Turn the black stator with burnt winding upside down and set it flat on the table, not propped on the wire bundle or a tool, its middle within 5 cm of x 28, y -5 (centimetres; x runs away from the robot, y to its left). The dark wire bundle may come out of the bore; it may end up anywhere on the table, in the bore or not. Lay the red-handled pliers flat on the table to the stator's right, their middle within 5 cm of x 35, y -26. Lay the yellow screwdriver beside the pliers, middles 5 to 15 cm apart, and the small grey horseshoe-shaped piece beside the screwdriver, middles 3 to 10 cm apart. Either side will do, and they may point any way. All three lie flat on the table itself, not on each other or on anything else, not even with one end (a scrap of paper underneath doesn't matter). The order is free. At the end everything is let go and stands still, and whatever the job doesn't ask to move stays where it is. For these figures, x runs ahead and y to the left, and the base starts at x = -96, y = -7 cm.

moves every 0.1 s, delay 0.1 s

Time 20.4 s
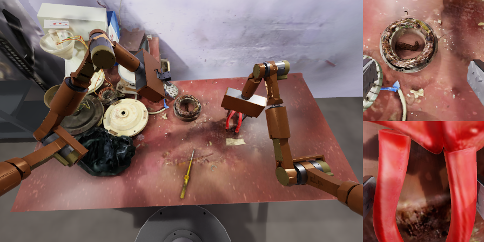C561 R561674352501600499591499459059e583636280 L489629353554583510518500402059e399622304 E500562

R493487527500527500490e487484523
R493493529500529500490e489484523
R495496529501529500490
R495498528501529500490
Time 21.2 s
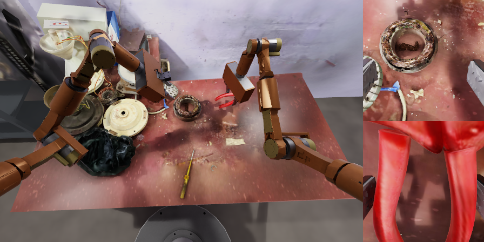C561 R556670374500600499529499404059e572622296 L489629353554583510518500402059e399622304 E500562

R495514524501519500490
R498518513500510500490
R499518506
R500516501
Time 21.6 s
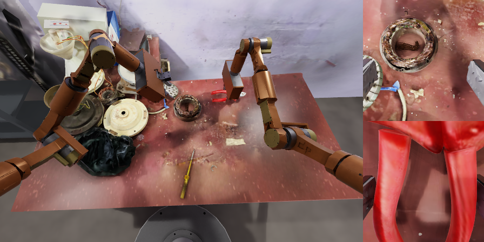C561 R554676382500600499507500400059e572618301 L489629353554583510518500402059e399622304 E500562

R500512500
R500506500
Re506501502
Re506501502
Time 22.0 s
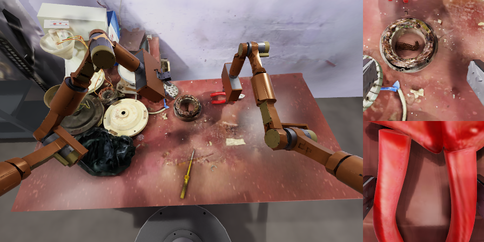C561 R554680382500600500507500400059e573619301 L489629353554583510518500402059e399622304 E500562

hold
hold
hold
R500500500500500500519
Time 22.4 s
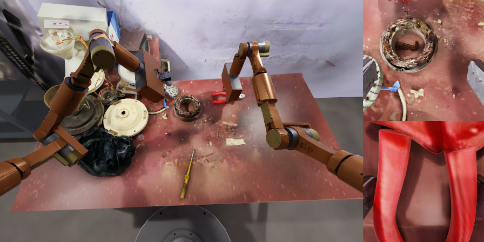C561 R554680382500600500507500400059e574619302 L489629353554583510518500402059e399622304 E500562

R500500500500500500519
R500500500500500500513
hold
hold
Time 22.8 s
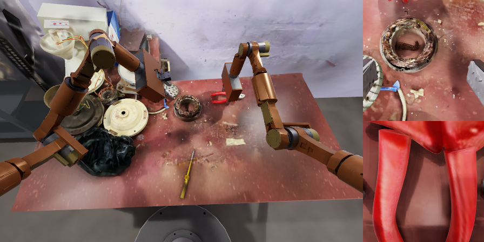C561 R554680382500600500507500400078e574619302 L489629353554583510518500402059e399622304 E500562

hold
R500493500
R500486500
R495478492500498500464
R491471483500496500464
R484481467500492500483
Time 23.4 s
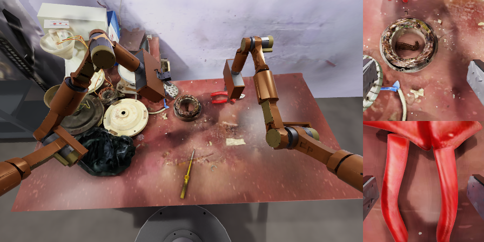C561 R554672381500600500508500400052e573620300 L489629353554583510518500402059e399622304 E500562

R478492454500488500500e497523469
R475500447499485500500e500525466
R477501449500483500500
R477502450500482500500
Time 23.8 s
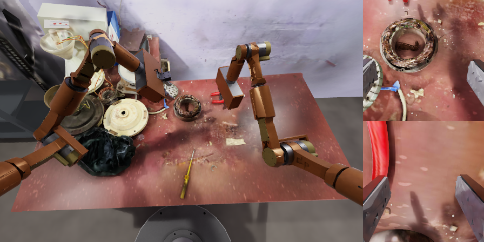C561 R545668362500600500526500404043e571627289 L489629353554583510518500402059e399622304 E500562

R477501452500482500500
R478501452500482500500e506515475
R478501452499481500500e509514478
R479502453499480500500
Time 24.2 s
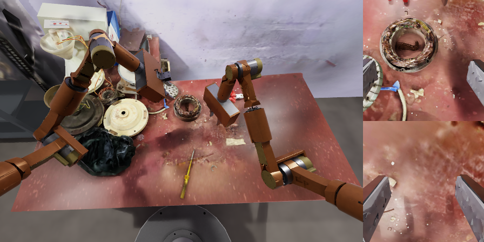C561 R534668341500600500552500415042e571634276 L489629353554583510518500402059e399622304 E500562

R479501454500481500500
R478501453500481500500
R478501453500481500500e508508486
R478500453500481500500e510507490
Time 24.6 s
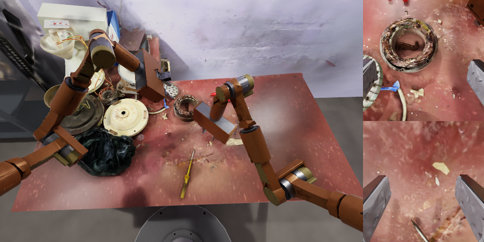C561 R525668322500600500574500433042e572638267 L489629353554583510518500402059e399622304 E500562

R479500454500481499500
R478501453500482500500
R477501451499483500500
R477501449499484500500e499503488
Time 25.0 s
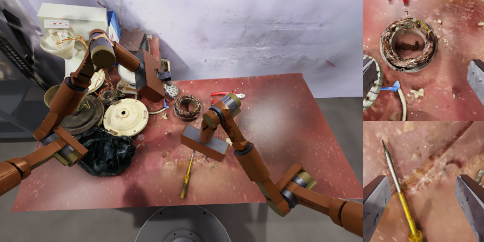C561 R516668302500600500590500456042e573641260 L489629353554583510518500402059e399622304 E500562

R476500449500485500500e499502491
R480505457500488500500
R483510463500492500500
R490512478500496500500
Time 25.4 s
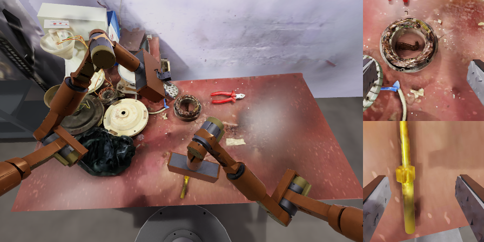C561 R507670283500600499597499474042e572642255 L489629353554583510518500402059e399622304 E500562

R496515492e509502506
R499509498e509501510
R501502501
hold
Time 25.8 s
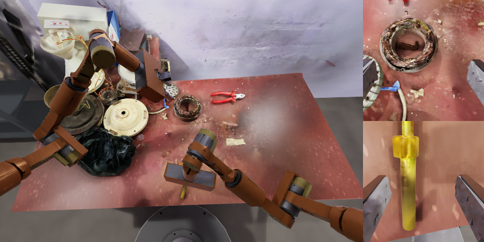C561 R505674278500600499597499477042e574642254 L489629353554583510518500402059e399622304 E500562

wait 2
R495504500500502500500
R491508500500504500500
R492509499
R494509499e504500510
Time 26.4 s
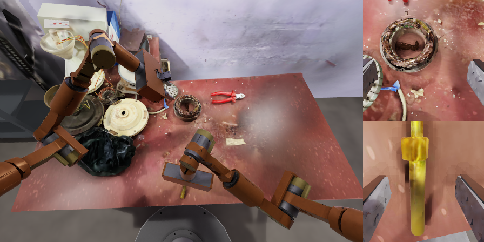C561 R503676278500600499596500474042e573642254 L489629353554583510518500402059e399622304 E500562

R497510499e508500514
R499510502
R500506501500501500460
R500501500500501500460
